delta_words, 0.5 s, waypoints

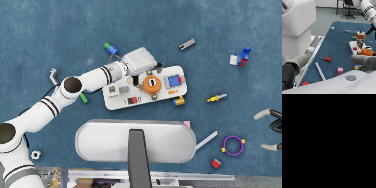R 348 858 21, -96 21 -16, -17 -2 99, 72, tips -4 79 140, -13 141 153, -14 79 81, -30 80 71, -46 83 61. L 28 1006 210, 39 81 -44, 75 0 66, 70, tips 3 76 138, 18 140 150, 18 80 82, 34 81 71, 54 79 71. Camera 1120, 0 99 15, 100 0 0

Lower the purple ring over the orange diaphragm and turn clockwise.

R right 1 down 62 near 65 tipnear 4 cw 14 tipright 15 open 15t500497502i501504500l500500500 L left 67 up 101 near 15 tipaway 0 open 6t500501500
